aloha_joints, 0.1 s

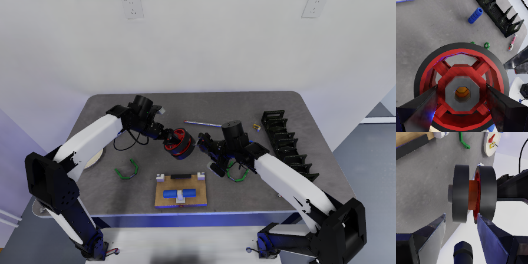R joints 31 71 55 -20 -22 -121, 299 -62 224, 46 70 -56, 10 58 81, 37. L joints -25 100 90 -50 35 4, 342 33 214, 12 -69 -71, -65 -59 47, 56. Camera -126 -53 815, 64 -1 -76, -1 -100 0
[-0.433, 1.744, 1.564, -0.864, 0.607, 0.066, 0.64, 0.539, 1.246, 0.963, -0.345, -0.391, -2.112, 0.42]

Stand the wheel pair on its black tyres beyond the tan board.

[-0.434, 1.749, 1.570, -0.855, 0.638, 0.069, 0.17, 0.549, 1.296, 0.945, -0.265, -0.402, -2.094, 0.41]
